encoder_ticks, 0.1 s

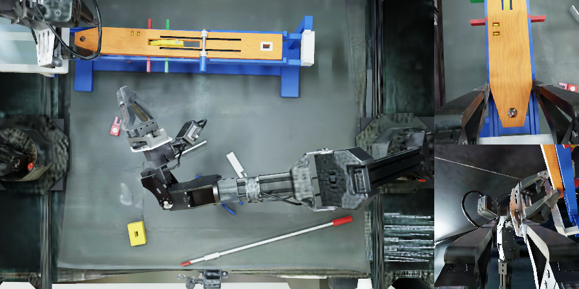R joints 8 49 -32 -105 82 -133, 115 156 254, 92 34 20, 1 49 -87, 28. L joints 64 -17 29 -37 63 79, 236 231 198, -1 -60 -80, -100 4 -1, 51. Camera 10 -13 839, 2 0 -100, 0 -100 0
2136,2607,1681,853,2985,532,28,2778,1859,2383,1628,2770,2943,51

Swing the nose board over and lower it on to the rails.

2136,2607,1681,853,2985,532,28,2781,1859,2392,1614,2762,2957,11
